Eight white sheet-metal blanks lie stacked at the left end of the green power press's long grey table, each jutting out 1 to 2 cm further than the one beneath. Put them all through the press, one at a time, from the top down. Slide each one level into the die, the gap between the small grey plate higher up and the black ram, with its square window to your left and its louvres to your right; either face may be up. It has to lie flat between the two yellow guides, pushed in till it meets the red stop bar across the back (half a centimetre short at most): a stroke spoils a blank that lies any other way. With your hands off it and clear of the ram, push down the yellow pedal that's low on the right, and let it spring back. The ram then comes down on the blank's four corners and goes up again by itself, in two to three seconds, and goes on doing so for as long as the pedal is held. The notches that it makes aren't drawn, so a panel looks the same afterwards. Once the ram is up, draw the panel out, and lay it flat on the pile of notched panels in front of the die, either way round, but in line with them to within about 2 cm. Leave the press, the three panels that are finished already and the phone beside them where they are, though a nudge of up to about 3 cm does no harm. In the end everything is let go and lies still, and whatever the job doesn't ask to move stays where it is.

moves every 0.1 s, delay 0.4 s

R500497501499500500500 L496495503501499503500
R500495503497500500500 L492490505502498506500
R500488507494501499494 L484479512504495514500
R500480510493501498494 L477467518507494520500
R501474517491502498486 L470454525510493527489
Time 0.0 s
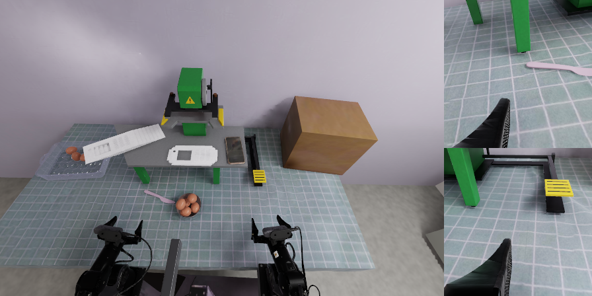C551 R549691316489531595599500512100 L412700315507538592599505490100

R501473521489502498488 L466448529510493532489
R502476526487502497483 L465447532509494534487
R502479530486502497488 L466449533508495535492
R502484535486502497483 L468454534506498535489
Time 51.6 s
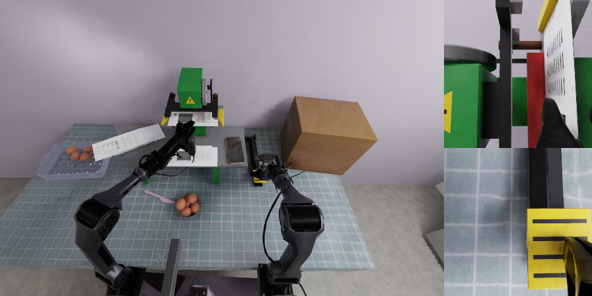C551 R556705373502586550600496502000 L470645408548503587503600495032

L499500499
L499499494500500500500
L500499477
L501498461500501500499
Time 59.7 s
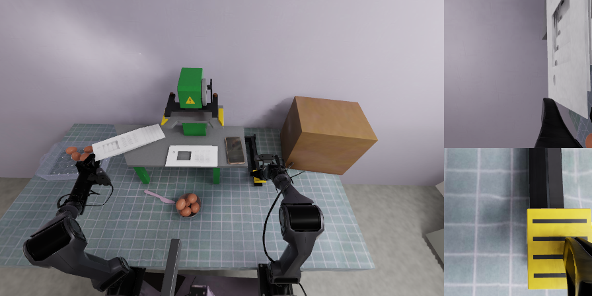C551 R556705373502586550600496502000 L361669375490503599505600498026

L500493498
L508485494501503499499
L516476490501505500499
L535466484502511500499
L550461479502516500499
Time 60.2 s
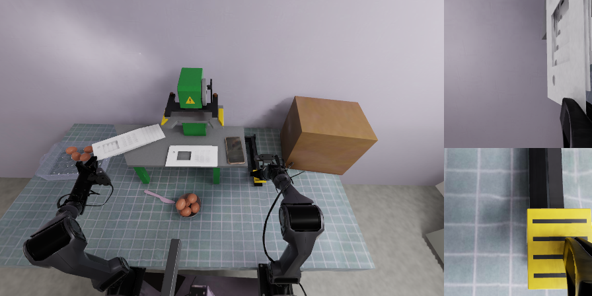C551 R556705373502586550600496502000 L361669375489503599505600498002

L567462477502520499499
L579466477501522499499
L588471484501521498499
L589474490501519498499
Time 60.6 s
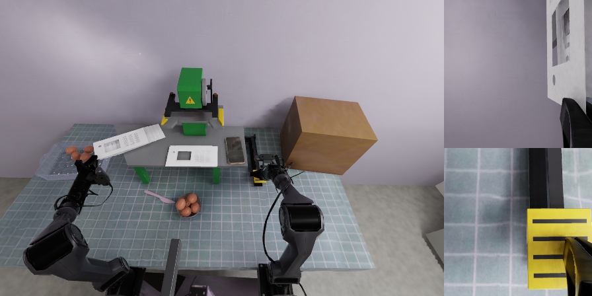C551 R556705373502586550600496502000 L366663373495503600505600497002

L587478498500515498499
L585480503500513498499
L580481509501510497499
L575478512502508498499
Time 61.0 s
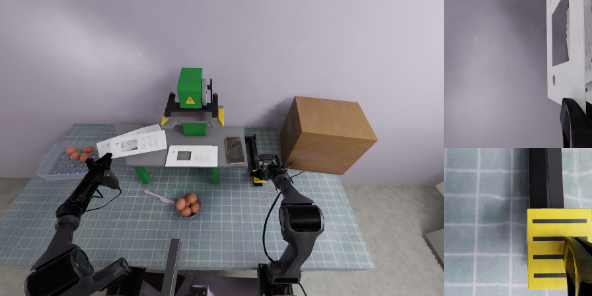C551 R556705373502586550600496502000 L392652369519502598503600498002

L562480515503506498499
L552486516502505498499
L535490513502503498499
L524491510502502498499
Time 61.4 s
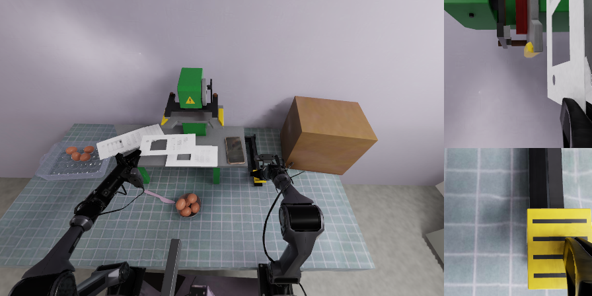C551 R556705373502586550600496502000 L422647371535503594503600496002

L512491505502501498499
L506490502502501498499
L502490500503501498499
L502490499503501498499
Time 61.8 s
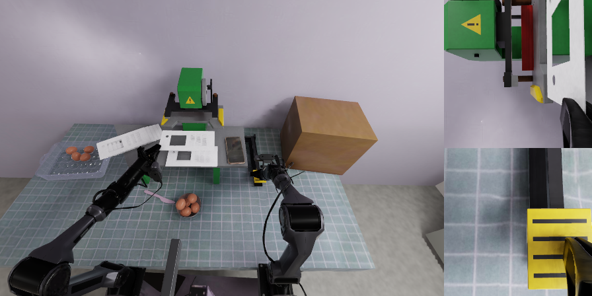C551 R556705373502586550600496502000 L438645376540503592503600495002

L502490498503501498499
L502489498503501498499
L501490498503501498499
L501491498503501498499
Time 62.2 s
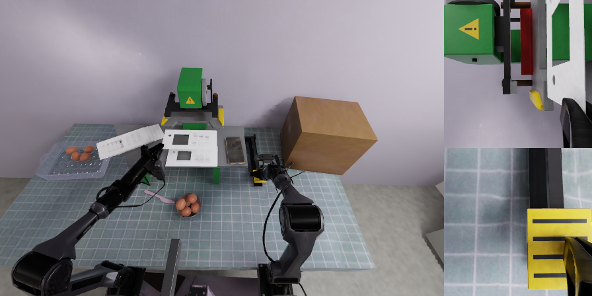C551 R556705373502586550600496502000 L441645378540504592503600495002

L501493498
L501495499
L500497499
L500498499
hold
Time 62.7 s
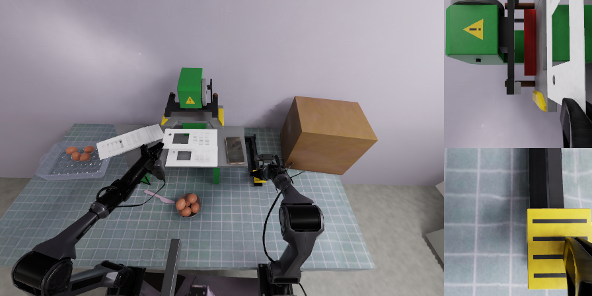C551 R556705373502586550600496502000 L441644378541502591504600496002

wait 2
L500500504
L500500509
L499501518
L498506526
L498510531
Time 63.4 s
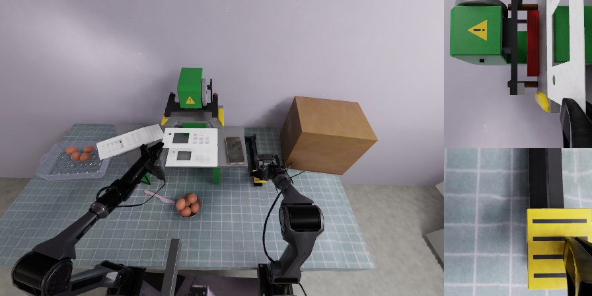C551 R556705373502586550600496502000 L442643378541501591505600497002

L498511531497499501499
L498509531
L497508530
L497509529
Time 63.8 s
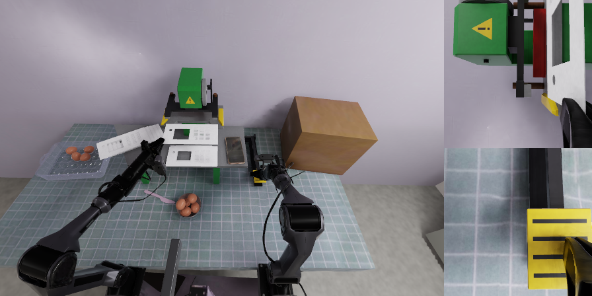C551 R556705373502586550600496502000 L442642383541499591505600499002

L497510529
L497509528
L497508527
L496508522
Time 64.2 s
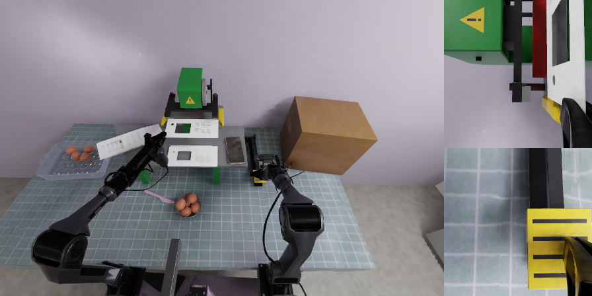C551 R556705373502586550600496502000 L442642392541499591505600499002

L496509517497499501499
L495510511497499501499
L496510507497499501499
L495510505497498501532
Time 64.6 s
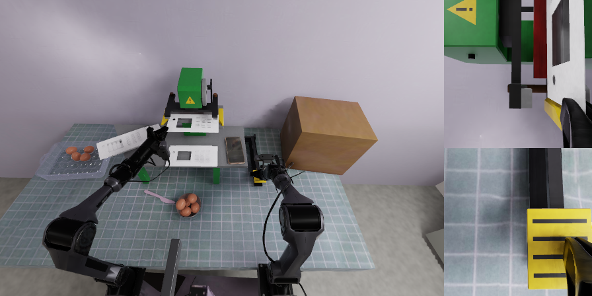C551 R556705373502586550600496502000 L442642400542499591505600499002

L496510505497498501532
L503510504497499502521
L509511503497499502500
L525513502496501502500
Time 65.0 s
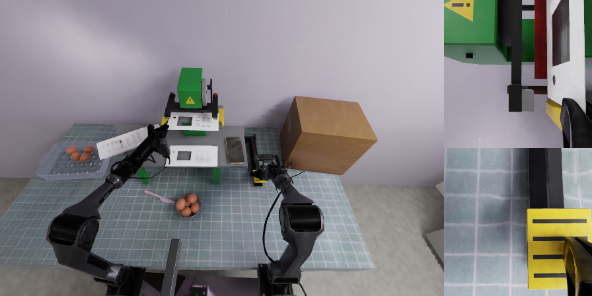C551 R556705373502586550600496502000 L442642402542499591505600499007

L537515501496502503500
L546514502496503503500
L548514503496502503500
L546514505496502503500
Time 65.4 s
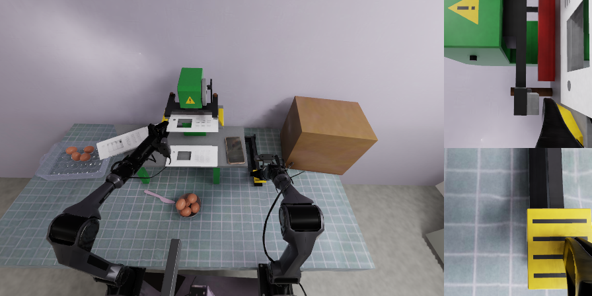C551 R556705373502586550600496502000 L443641402543498590506600499032

L544515505496502503500
L531515505496501503500
L520515504496500503500
L510515503496500504500
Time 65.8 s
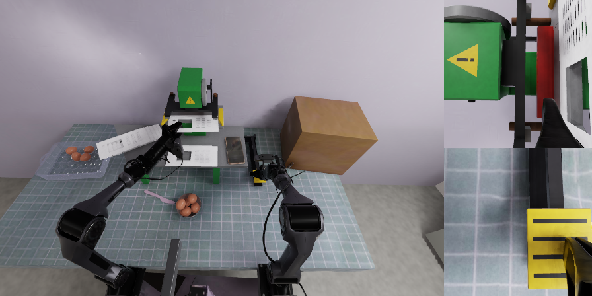C551 R556705373502586550600496502000 L460641402547498588506600499032

L505515503497500504500
L503515502497500504468
L503515502497500504468
L502514502497500504483
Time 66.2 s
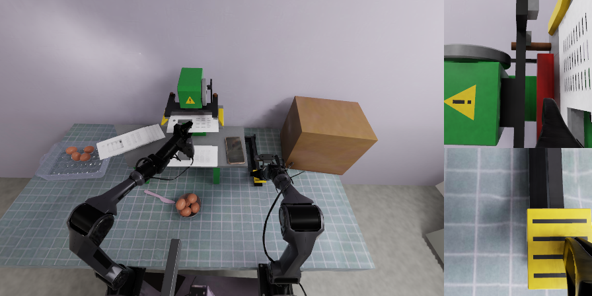C551 R556705373502586550600496502000 L469641403548498587507600498032

L502513502497500503500
L502509504498500503500
L501504507
L501503514
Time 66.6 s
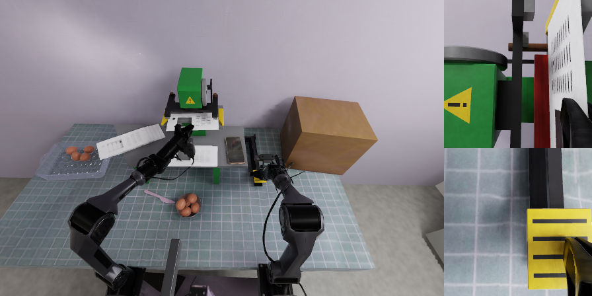C551 R556705373502586550600496502000 L470643403548500588506600497002

L501504520
L500505522
L500505521
L500505515
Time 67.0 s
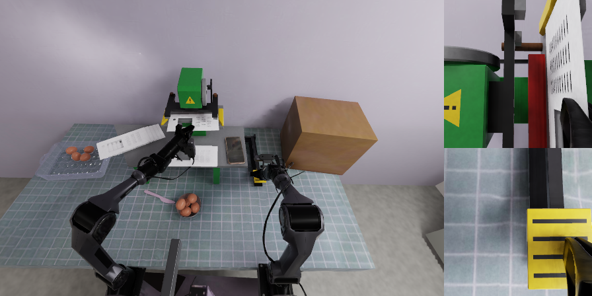C551 R556705373502586550600496502000 L470644405548502588505600495002

L501505509
L501505504
L501506504
L501506504499500501532
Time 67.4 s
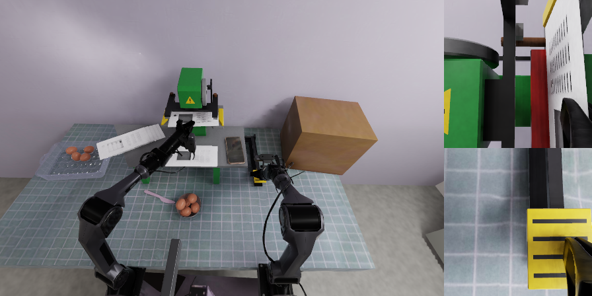C551 R556705373502586550600496502000 L470644411548502588505600496002

L501506504499500501532
L500506494499500501521
L499504484
L498503465
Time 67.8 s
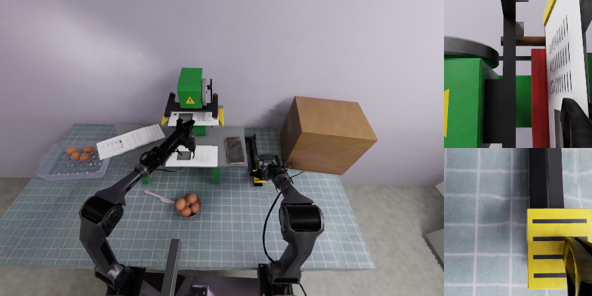C551 R556705373502586550600496502000 L470644412548502588504600496007

L498497450
L497493452
L497492461502499498500
L496494477
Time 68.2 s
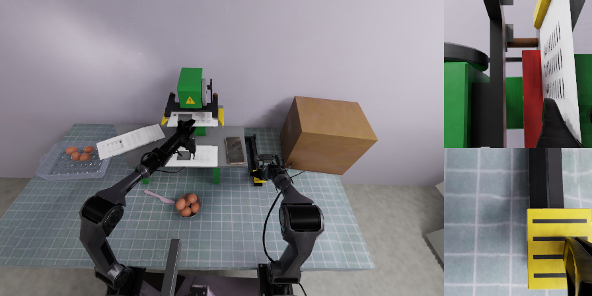C551 R556705373502586550600496502000 L470647410548505587502600494032

L497496488
L497497495
L497497496
L498497496
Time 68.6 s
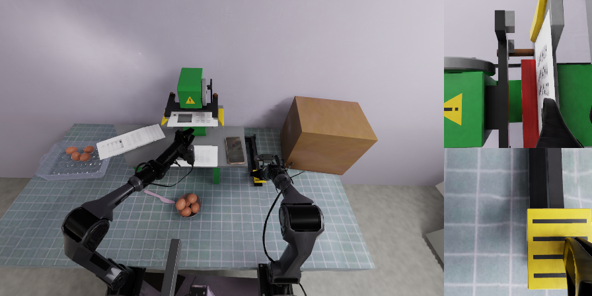C551 R556705373502586550600496502000 L470646396549504587502600494032

L498498496
L498498497
L499498498
hold
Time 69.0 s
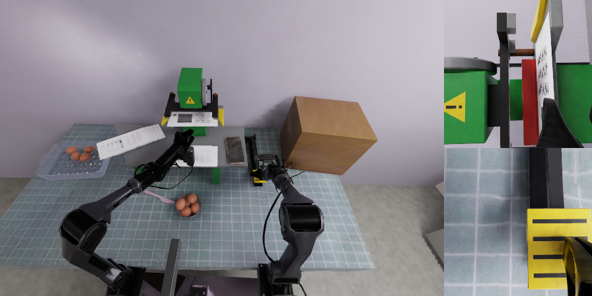C551 R556705373502586550600496502000 L470646395548504587502600494032

hold
hold
hold
L500501503
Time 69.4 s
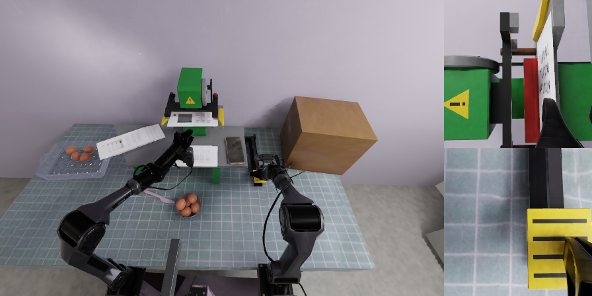C551 R556705373502586550600496502000 L470645394548503588503600495032

L500500507
L501500514
L501500522
L500503528
L500505530
L500507529
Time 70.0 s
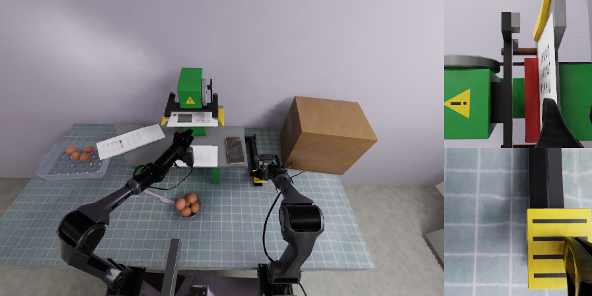C551 R556705373502586550600496502000 L470644395548502588504600495032

L500507528
L499506521
L498506516
L498506510
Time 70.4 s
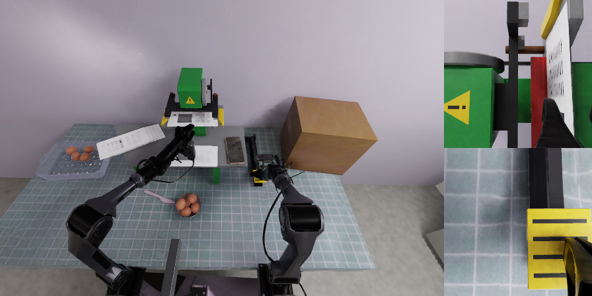C551 R556705373502586550600496502000 L470643401548501588505600497032

L498506507
L497507506498500501468
L497506506499500501468
L497506506499499501483
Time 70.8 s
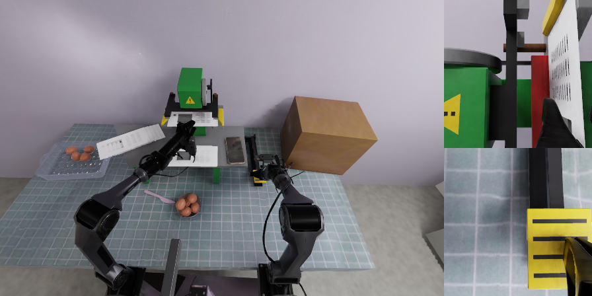C551 R556705373502586550600496502000 L471643407549501587504600497032

L497505506
L498503508
L498503511
L497502513
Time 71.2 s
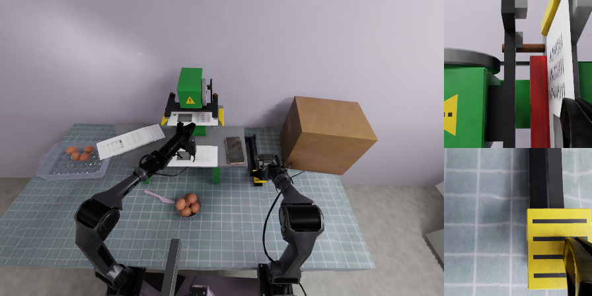C551 R556705373502586550600496502000 L471644407549502587504600496002

L497502514
L498501513
L498501512
L498501512501499500532
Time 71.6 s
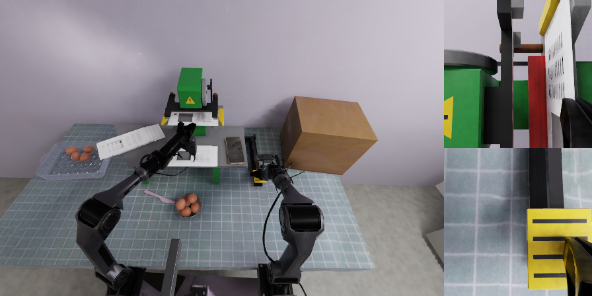C551 R556705373502586550600496502000 L471644408549502587503600496002

L498501512501499500532
L498502500501500500521
L499500486
L499500468
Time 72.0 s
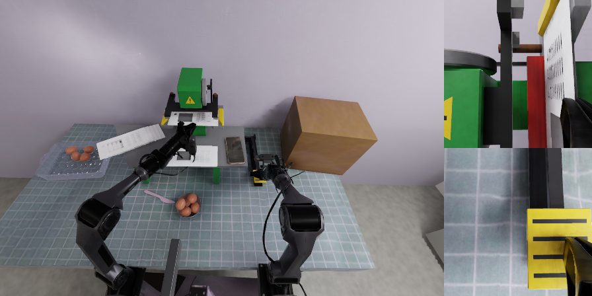C551 R556705373502586550600496502000 L471644408549504587503600494002

L499498454
L500494455
L500494463
L500495478
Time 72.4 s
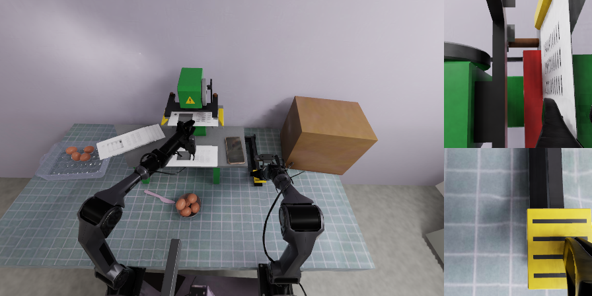C551 R556705373502586550600496502000 L470647409548504588502600494032

L500497488
L500497493
L501497495
L501498495
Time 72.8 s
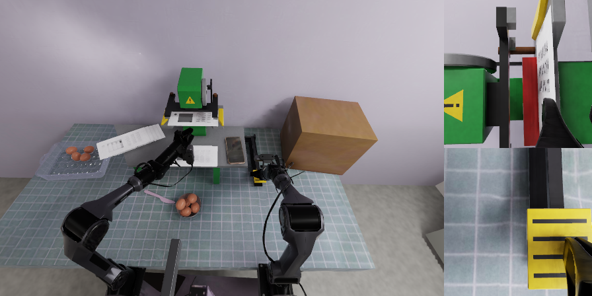C551 R556705373502586550600496502000 L470646397549503587503600495032

L501498495
L501498496
L501498497
hold
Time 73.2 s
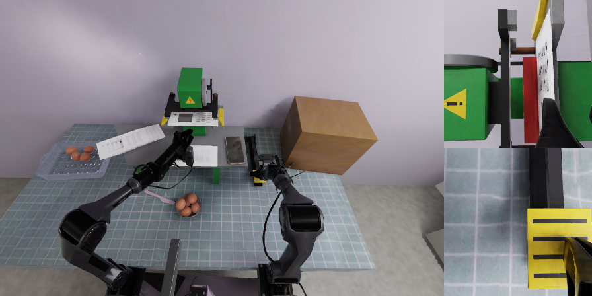C551 R556705373502586550600496502000 L469646395548503587503600495032

hold
hold
hold
R500511500
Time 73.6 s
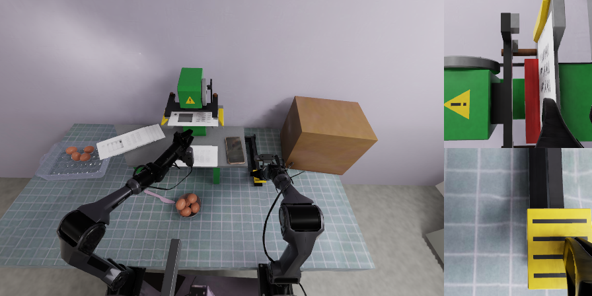C551 R556705373502586550600496502000 L470645394549502587503600496032

R500522500
R500531500
R500537498
R500536496
R500538491495500500500
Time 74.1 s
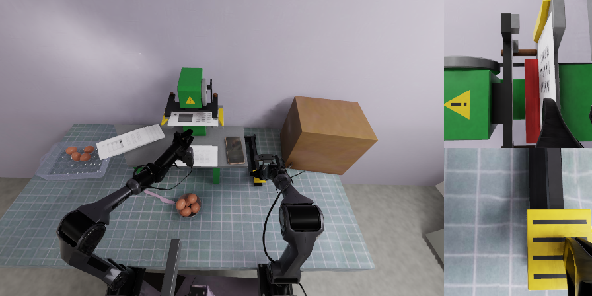C551 R556705373502586550600496502000 L470645394549502587503600496032

R500534488493500500500
R500531486493500500500
R500512485492500500500
R500493485493499500500
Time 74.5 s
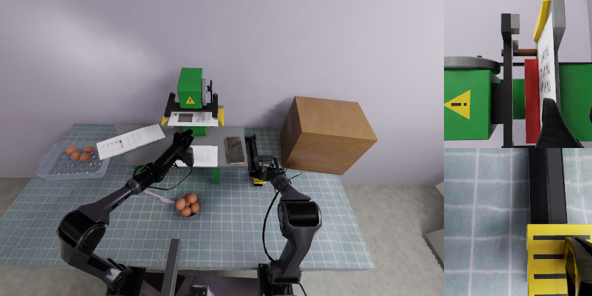C551 R556709377502583556600496502000 L470645394549502587503600496032

R500483485493500500500
R500481486493500500500
R501493487493500500500
R502496494497500500500
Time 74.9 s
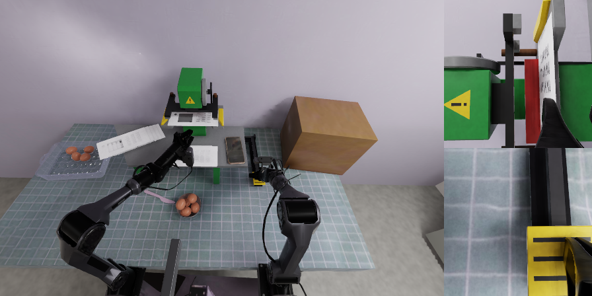C551 R556711377502583556600496501000 L470645394549502587503600496032

R502497499
R503498500
R503498500
R503498500
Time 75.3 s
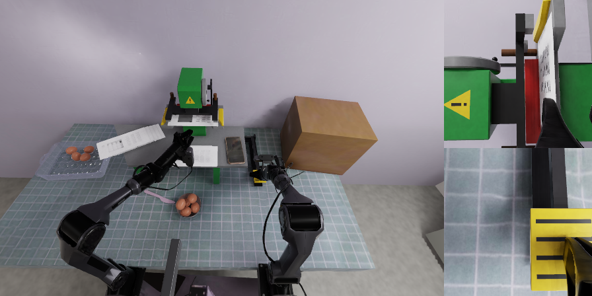C551 R555705373501586551600497503000 L470645394549502587503600496032

R503498500
R502499500
hold
hold
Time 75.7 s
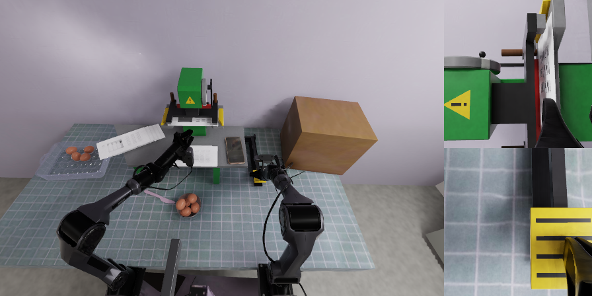C551 R555705373501586550600497503000 L470645394549502587503600496032

hold
hold
hold
hold
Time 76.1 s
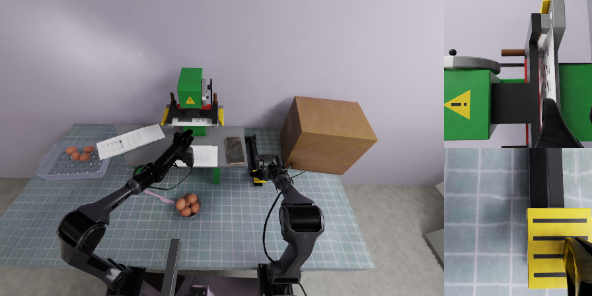C551 R556705373502586550600497502000 L470645394549502587503600496032

hold
hold
hold
hold
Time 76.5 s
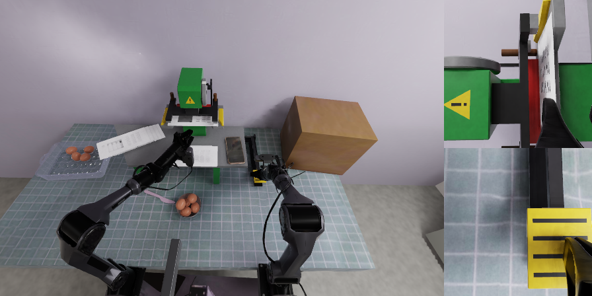C551 R556705373502586550600497502000 L470645394549502587503600496032

hold
hold
hold
hold
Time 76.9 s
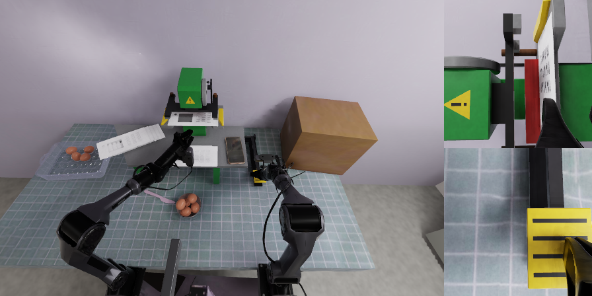C551 R556705373502586550600497502000 L470645394549502587503600496032

L499500506
L498500512
L497499524
L496501535
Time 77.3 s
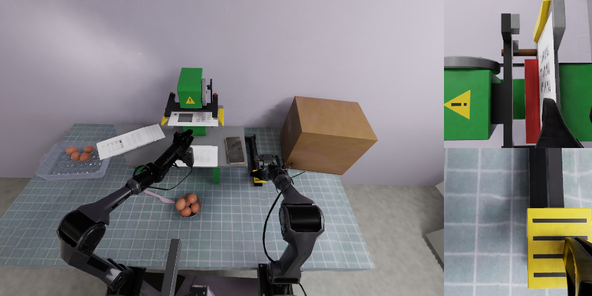C551 R556705373502586550600497502000 L470645394549502587503600495032

L498505537
L500507534
L501507525497499501500
L500507517
L499506511
